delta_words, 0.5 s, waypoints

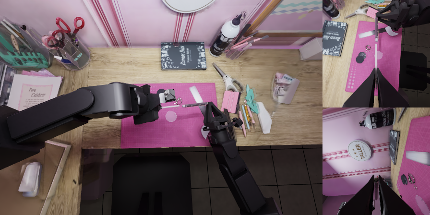R 195 481 105, -25 -2 97, -17 99 -2, 9. L -1 428 85, 53 84 8, 15 0 -99, 4. Camera 613, 2 98 19, 100 -2 0

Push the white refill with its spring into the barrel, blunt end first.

R right 0 close 9 L right 9 down 8 tipaway 0 close 4
